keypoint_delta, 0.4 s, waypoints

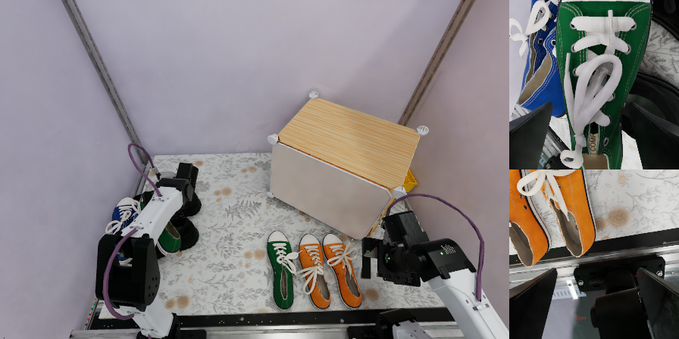R 341 725 246, 2 94 33, 99 4 -16, 86. L -319 743 437, -68 69 26, 70 50 52, 82. Camera 894, 0 75 66, 100 0 0

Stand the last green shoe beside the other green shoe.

R500500500496500501504500499 L496511492505497502507508508
